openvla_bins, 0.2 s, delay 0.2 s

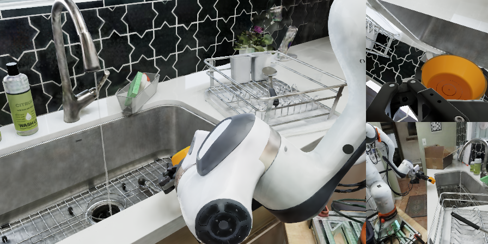R 10 80 754, -11 -13 99, -87 49 -3, 74. Camera 733, 0 -89 -46

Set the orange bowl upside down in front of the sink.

122 137 124 137 109 148 99
